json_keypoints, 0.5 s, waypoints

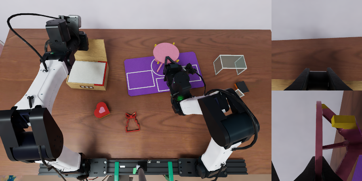R 469 -121 139, 98 13 -13, -13 -2 -99, 5. L 532 265 230, 85 -6 -52, -7 -100 0, 20. Camera 67 36 793, 35 -1 -94, 0 -100 1
{"right": {"points": [350.8, -136.2, 154.7, 470.4, -120.8, 151.4, 467.2, -121.2, 126.7]}, "left": {"points": [429.6, 272.5, 292.9, 530.4, 245.5, 230.4, 533.2, 285.4, 230.4]}}

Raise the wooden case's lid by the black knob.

{"right": {"points": [350.6, -136.3, 154.5, 469.9, -120.9, 148.8, 467.3, -121.2, 128.9]}, "left": {"points": [441.8, 272.1, 286.7, 543.9, 255.1, 225.2, 545.3, 275.0, 225.2]}}
